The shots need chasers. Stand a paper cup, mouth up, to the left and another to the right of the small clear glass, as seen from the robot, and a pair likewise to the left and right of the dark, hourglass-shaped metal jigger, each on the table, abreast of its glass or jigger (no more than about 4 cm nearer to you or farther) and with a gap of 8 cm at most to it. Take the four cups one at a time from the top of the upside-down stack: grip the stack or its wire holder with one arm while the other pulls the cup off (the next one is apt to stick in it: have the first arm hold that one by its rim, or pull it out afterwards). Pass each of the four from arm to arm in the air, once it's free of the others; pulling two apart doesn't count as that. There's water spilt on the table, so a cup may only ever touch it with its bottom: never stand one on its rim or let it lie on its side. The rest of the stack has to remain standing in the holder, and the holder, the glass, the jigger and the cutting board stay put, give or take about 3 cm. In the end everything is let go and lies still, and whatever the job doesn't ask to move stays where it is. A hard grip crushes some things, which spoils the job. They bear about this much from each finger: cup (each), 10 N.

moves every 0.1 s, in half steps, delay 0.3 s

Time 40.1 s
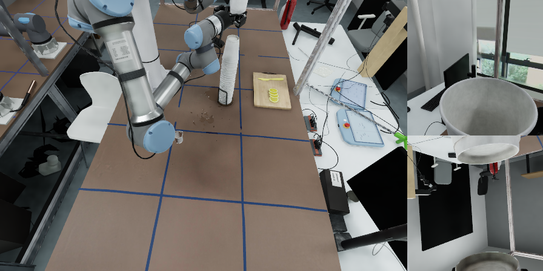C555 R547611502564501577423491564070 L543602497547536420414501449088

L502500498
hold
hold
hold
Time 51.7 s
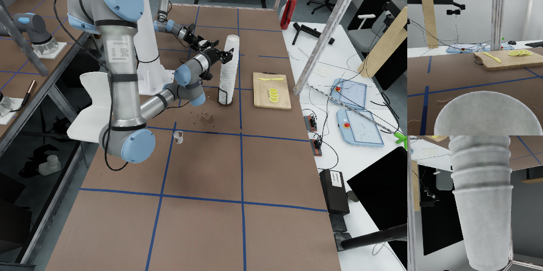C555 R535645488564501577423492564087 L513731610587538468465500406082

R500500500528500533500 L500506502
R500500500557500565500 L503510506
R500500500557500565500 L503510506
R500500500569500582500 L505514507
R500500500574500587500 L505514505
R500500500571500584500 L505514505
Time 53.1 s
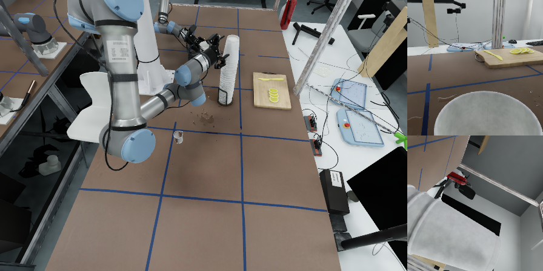C555 R535645488564500577471407524087 L515734611587538468465500406082

R502500498562502575500 L500510500
R500500500569500582500 L500510500
R500500500555500566500 L500508500
R500500500557500569500 L500508500
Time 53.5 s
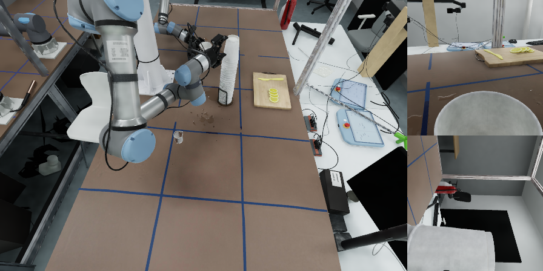C555 R535645488564500577504400497087 L515735612587538468465500406082

R500500500560500573500 L500508498
R500502500567500580500 L500508498
R502502498555500566500 L500508498
R502502498567500580500 L500508500
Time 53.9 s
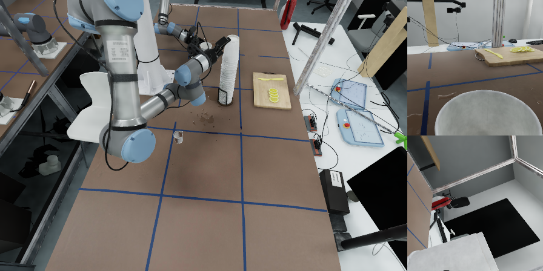C555 R535645488564500577533410472087 L515736612587538468465500406082

R502500498579500595500 L498508500
R500500498567500580500 L498506500
R500500500579500595500 L498506500500502500506
R500500500588500604500 L500506500500502500506
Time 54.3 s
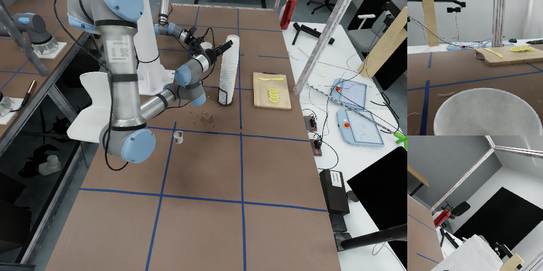C555 R535645488564500577558435452087 L515737611587538468465500406082

R500500500571500586500 L500506498500502500506
R502502500552500562500 L500506498500500500506
R502502500531500536500 L500504500
R502502500514500518500
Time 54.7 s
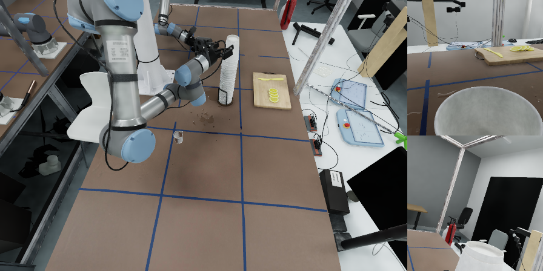C555 R535645488564500577575480437087 L515737612587538467465500406083

R500502500507500509500
hold
hold
hold
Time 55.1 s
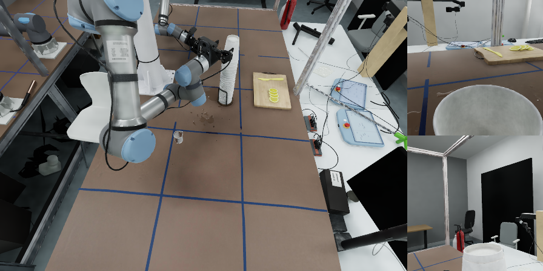C555 R535645488564500577577506436087 L515738611587538467464500407088

hold
hold
L482488504500506502500
L444452521503518506500
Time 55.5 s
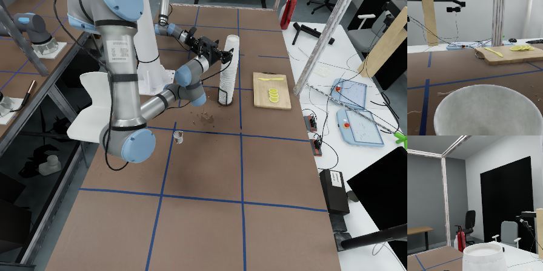C555 R535645488564500577577509436087 L515738612587537467465500406088

L400400539505532509500
L373348550507544511500
L371320551505550511500
L396334541505544509500
L431376527503530508500
L462420515502518504500
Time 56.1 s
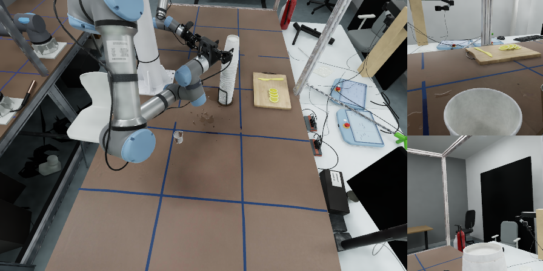C555 R535645488564500577577508436087 L504728615581541459455500411088

L481456508500510502500
L492478503
L496488502
L498494500
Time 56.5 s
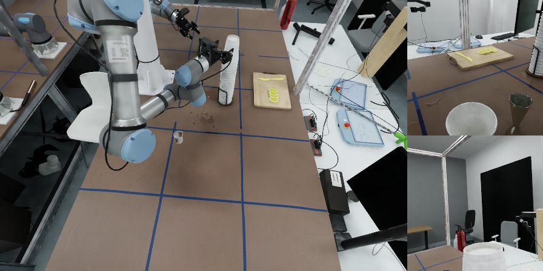C555 R535645488564500577577508436087 L494712619573544448442500418088

hold
hold
hold
hold
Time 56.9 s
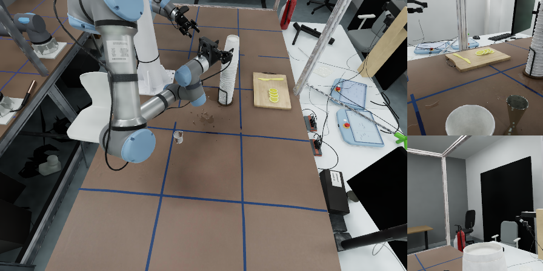C555 R535645488564500577577508436087 L494710620572544447441500419088

hold
L501504490
L503512459500502502500
L505522411498506502500
L513528351496512502500
L530526289496518502500
L552514229494524503500
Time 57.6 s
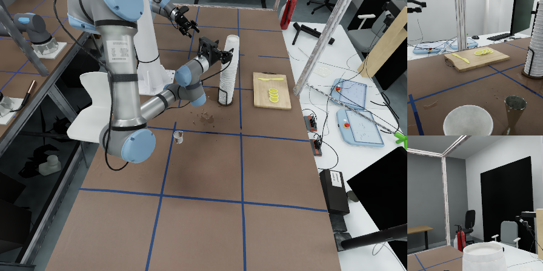C555 R535645488564500577577508436087 L493711617572545446440500420088

L550506276496520501500
L574480243494522501500
L599448217494526499500
L586450271496522499500
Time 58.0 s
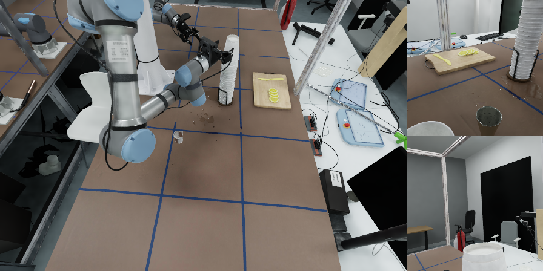C555 R535645488564500577577508436087 L497714591567544440434497425088

L611416246496526497500
L586430316498520496500
L606394289497524494500
L623360277497526492500
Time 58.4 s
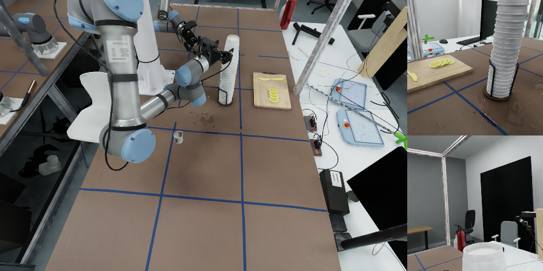C555 R535645488564500577577508436087 L505710565561543434428495431088

L602380320497522492500
L610354317499524492500
L606344333499524490500
L598342350499522492500
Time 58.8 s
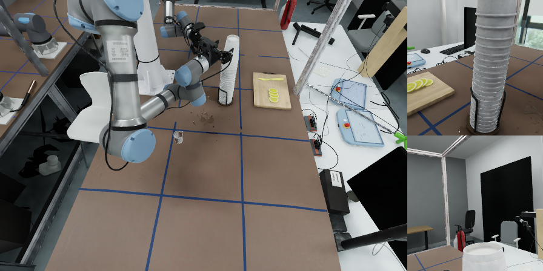C555 R535645488564500577577508436087 L517699539555541427421496438088

L580366383499518492500
L555406423499512494500
L533442456501506496500
L517470478
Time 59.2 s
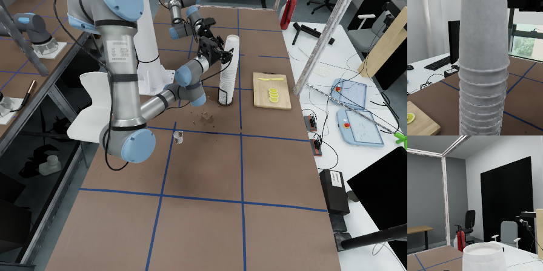C555 R535645488564500577577508436087 L530681518549538422416498446088

L511486489
L505494495
L504496498
L504498499
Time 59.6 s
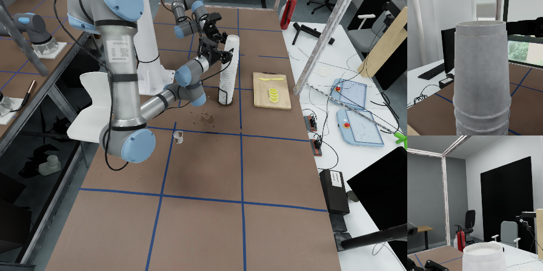C555 R535645488564500577577508436087 L535672511547538420414500450088

hold
hold
hold
hold
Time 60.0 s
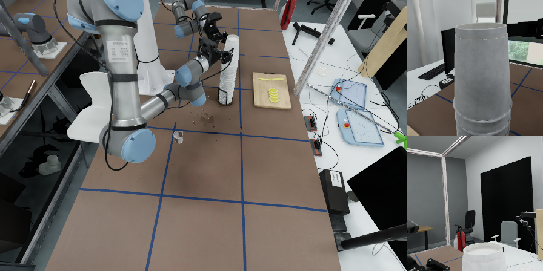C555 R535645488564500577577508436087 L535672511547538420414500450088

hold
R507500509 L503506494500500500494
R516500518 L506508487500500500494
R519502524 L508510483498500500494
R526504529 L509510479
R526504531 L511512476
R526504531498500502500 L511512476
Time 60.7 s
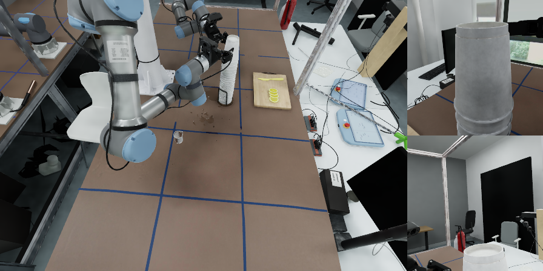C555 R535645489564500577577508436087 L536672510547538420414501450087

R526504531 L511512476
R524504529 L511510476
R524504527 L511510478
R521502524 L510508481
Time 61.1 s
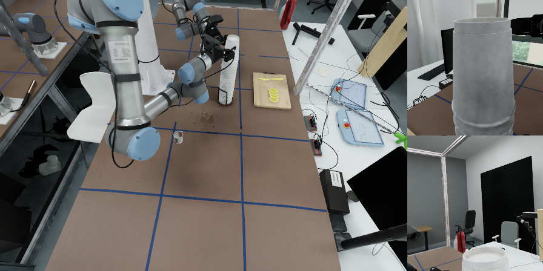C555 R538645493564500577577508436087 L537674508547537420414500450082

R519502522 L510508483
R519502520 L508506485
R516502518 L506506485
R514504518 L506506487
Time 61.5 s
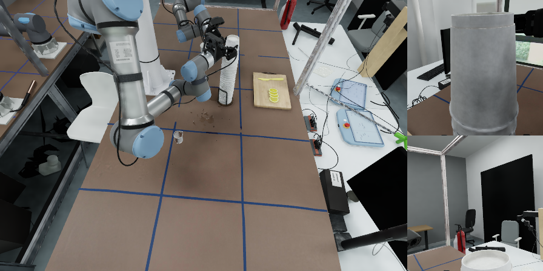C555 R541645496564501577577508436087 L538675505547537420414500450082

R514504516 L506506487
R512504515498500502500 L505504489
R512502513 L505504489
R509502511498500502482 L503502492
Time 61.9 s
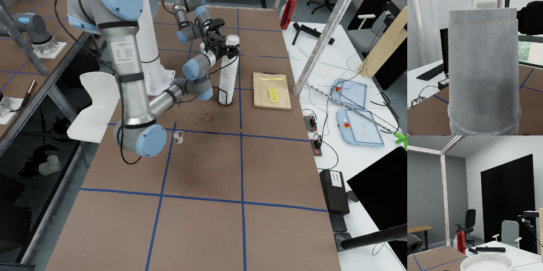C555 R543645498564501577577508436087 L539676503547537420414500450082

R509502509498502502482 L503502492
R509502509498502500482 L503502494
R509502507 L503502494
R509502507500500500489 L503502494
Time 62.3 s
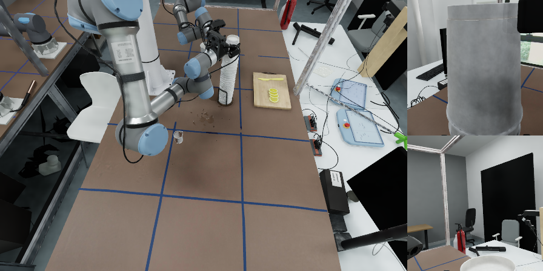C555 R544646500564502577577509437087 L540677502547537420414500450082

R507502507 L503502494
R507502507 L503502494
R507502505 L503500494
R507502505 L503500494
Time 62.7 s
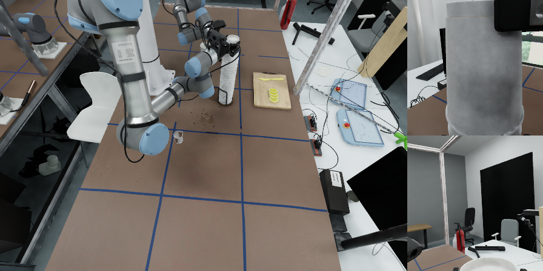C555 R545646501564502577576508436069 L540677501547537420414500450082

R507502505 L501500494
R505502505 L501500494
R505502507 L501502494
R505502507 L501502496
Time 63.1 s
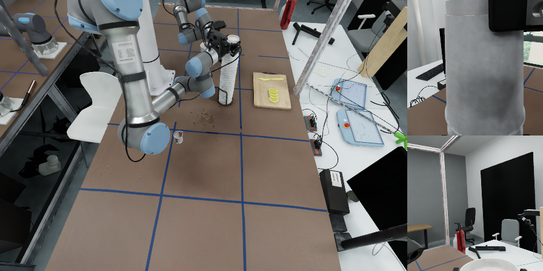C555 R545646502564502577577508436069 L541677501547537420414500450082

R507502507 L501502496
R505502505 L501500496
R504502503
hold
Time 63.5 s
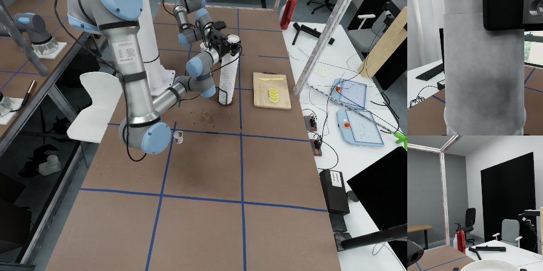C555 R546646503564502577577509436069 L541678500547537420414500450082

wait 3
R500502500
R500504500
R500506500
R500508500
R500508500
R498508500
R498508500
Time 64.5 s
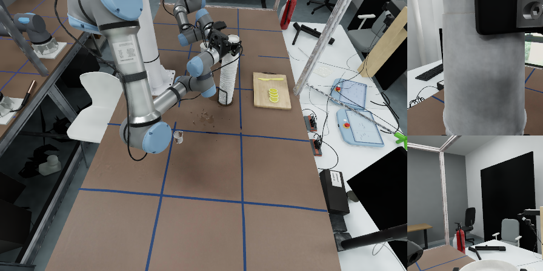C555 R547646503564502577577509436069 L541678500547537420414500450082

R496508501
R498508500
R498508500
R498510500
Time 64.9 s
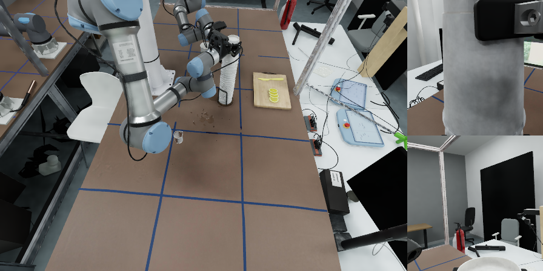C555 R547647503564502577577509436069 L541678500547537420414500450082

R498510500
R496510501
R496510502
R496512502
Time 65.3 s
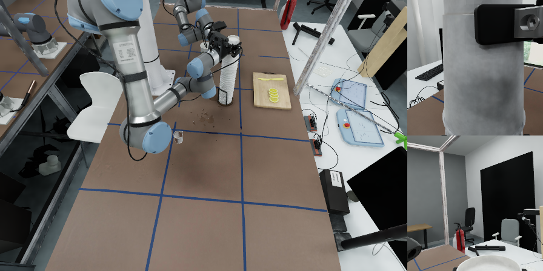C555 R547648503564502577577509436069 L541678500547537420414500450082

R500500500
hold
hold
R500496500
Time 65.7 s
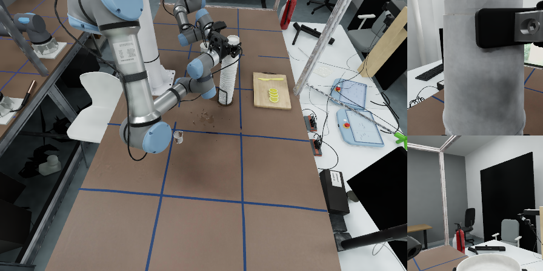C555 R547648503564501577577509436069 L541678500547537420414500450082

R500492500
R498492500
R498492500
R498492500
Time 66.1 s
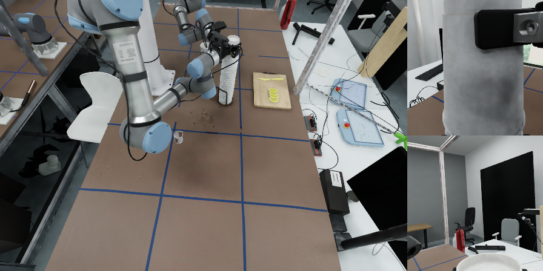C555 R547648503564502577577509436069 L541678500547537420414500450082

R498494500
R498496500
L502500498
hold
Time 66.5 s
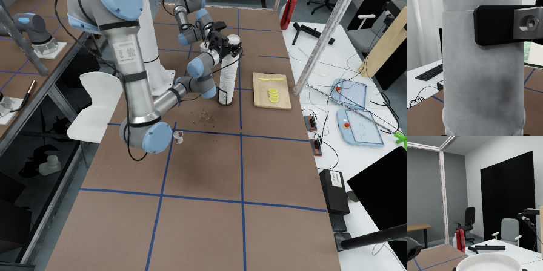C555 R547648503564502577577509436069 L541678500547537420414500450082

L503500496
L503500494
L503500494
L503500494
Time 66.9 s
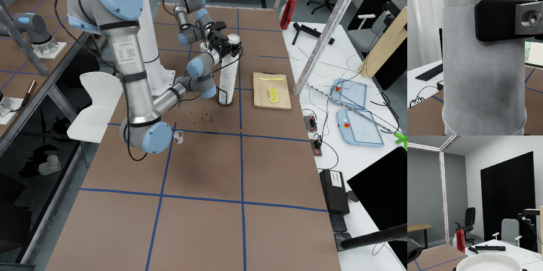C555 R547647503564502577577509436069 L541678500547537420414500450082

L503500494
L505500493
L505500491
L505500491
L505500491
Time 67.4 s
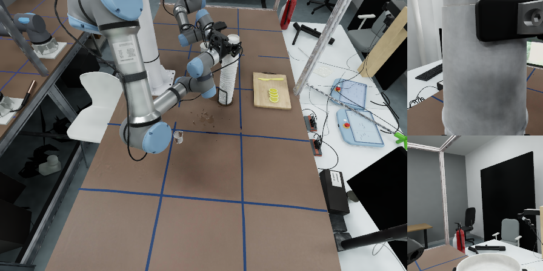C555 R547647503564502577577509436069 L541678499547537420414500450082

L500500500
L500500500
hold
hold
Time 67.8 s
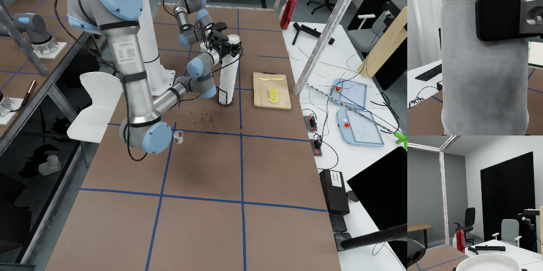C555 R547647503564502577577509436069 L542678498547537420414500450082

R500500500
hold
R500496500
R500496500
R500492500
R500488500
R500476498
R502464498
R502434498
R501408496 L500504500
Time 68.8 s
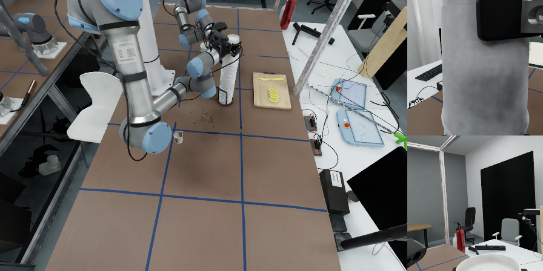C555 R547647503564502577577509436069 L542678498547537420414500450082

R502378498 L500504500
R500360498 L500504500
R500360498
R499366496
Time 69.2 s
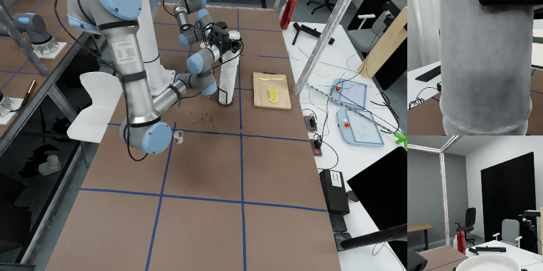C555 R547641503564502577577509437069 L542677498547537420414500449082

R499392496
R499414496
R499442496
R500462498
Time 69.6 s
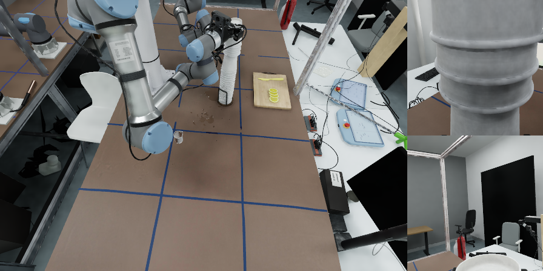C555 R547625503564502577577509437069 L542678498547537420414500450082

R500478498
R502486498
R502490498
R502494498
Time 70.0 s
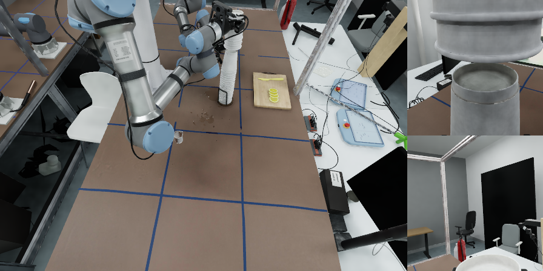C555 R547617503564502577577509437069 L542678498547537420414500450082

R502494498
hold
hold
hold
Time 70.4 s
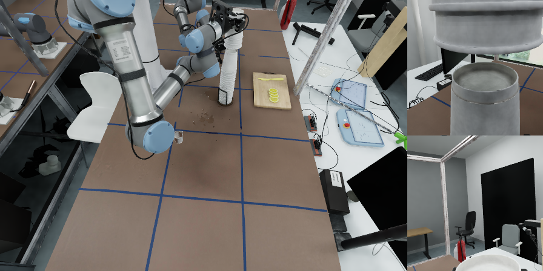C555 R547616503564502577577509436069 L542678498547537420414500450082

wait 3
R498514502 L498500502
R497526504 L496500502
R497538506 L495500505
R497544506 L493500507
R497548504 L493502507
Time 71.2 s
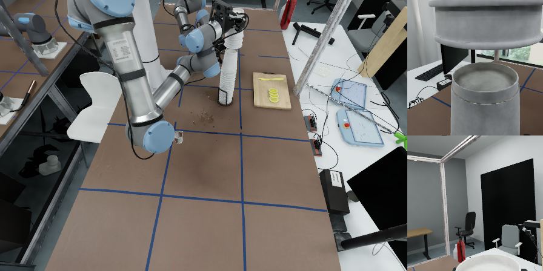C555 R547616503564502577577509436069 L542678498547537420414500450082

R498550502 L493502507
R498552502 L493504505
R500554502 L493504505
R500550502 L493504505
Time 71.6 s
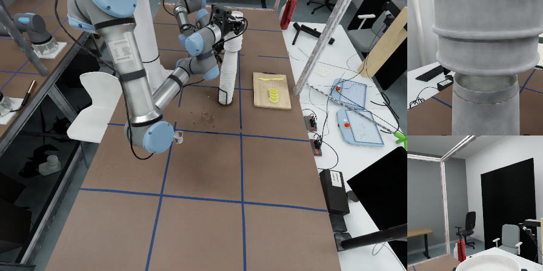C555 R546621503564502577577509436069 L542677499547537420414500449082

R500550500 L494504503
R500550500 L494504503
R500552498 L496504501
R500552498 L496504501
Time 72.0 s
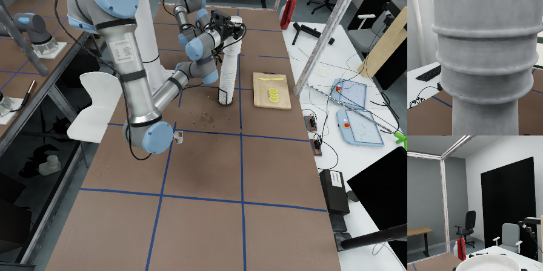C555 R546626503564502577577509436069 L541677500547537420414500449082

R500552498 L496504501
R500542500 L498502500
R500540500
R500538500
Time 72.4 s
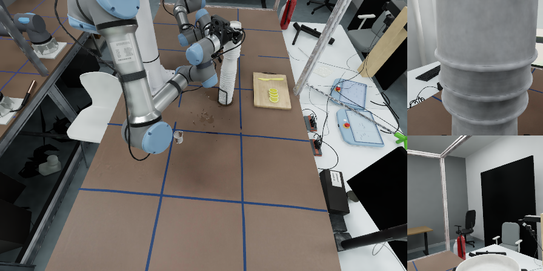C555 R546631503564502577577509436069 L541678500547537420414500449082

R500536500
R502536500
R502534498
R500532498
